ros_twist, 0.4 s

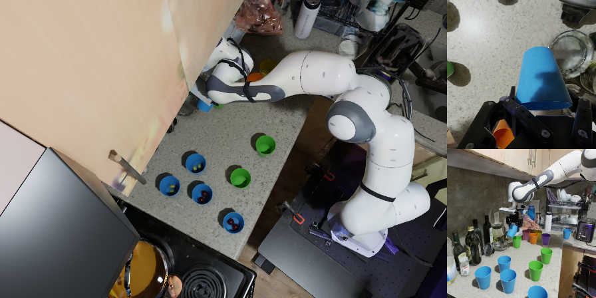R 679 -49 165, -1 5 -100, 100 -3 -2, 78. Camera 285 389 1424, 17 -22 -96, -79 -61 0

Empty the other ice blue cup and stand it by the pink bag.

twist: {linear: {x: -0.004, y: 0.010, z: -0.047}, angular: {x: 0.72, y: -0.01, z: 0.06}}
gripper: {position: 0.038}
